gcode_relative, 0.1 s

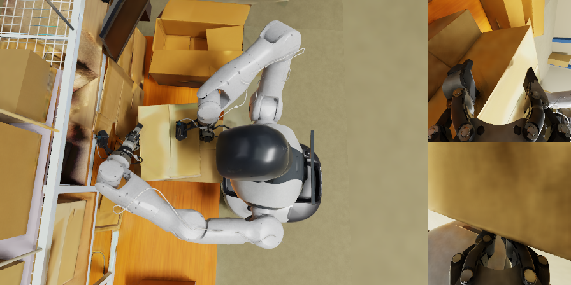R 235 -97 392, 5 39 -92, 11 -92 -38, 0. L 512 -109 430, -12 -76 -63, -36 -56 75, 72. Camera 192 98 1485, 1 -17 -99, -100 -5 0

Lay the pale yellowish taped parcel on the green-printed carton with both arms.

T1 G91 G1 X-0.1 Y0.2 Z-1.6 A0.0 B0.2 C-0.1 S0.0
T2 G91 G1 X-0.2 Y-0.2 Z-1.3 A-0.3 B-0.2 C-0.2 S70.4
